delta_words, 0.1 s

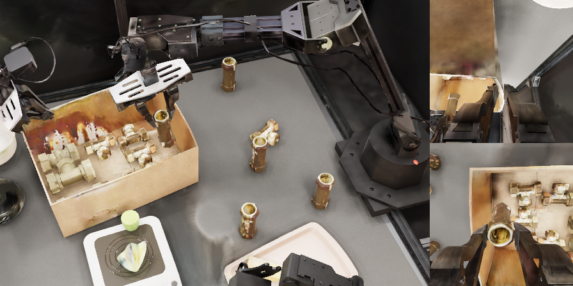R -102 867 772, 11 99 4, -89 11 -44, 29. L -339 900 816, 60 73 33, -47 -1 88, 6. Camera 1022, 0 77 63, 100 0 0

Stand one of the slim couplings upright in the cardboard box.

R right 6 down 50 away 2 tipleft 1 close 29 L left 3 down 6 near 2 tipnear 1 cw 1 tipleft 1 close 6
